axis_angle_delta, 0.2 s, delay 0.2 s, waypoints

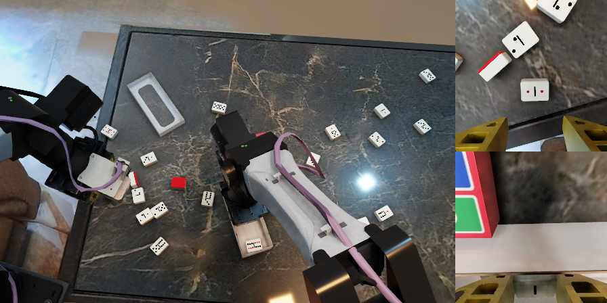R 264 -56 23, -7 9 -99, -83 -56 1, 29. L 227 207 64, -2 -20 -98, -100 10 0, 41. Camera 96 -82 729, 36 10 -93, 28 -96 0

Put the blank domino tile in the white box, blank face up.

right position: 0.0 0.0 0.0; rotation: 0.52 -0.79 0.33 0.7; gripper: 4.1
left position: 0.1 -0.1 -0.5; rotation: 0.59 0.64 -0.49 0.1; gripper: 4.0
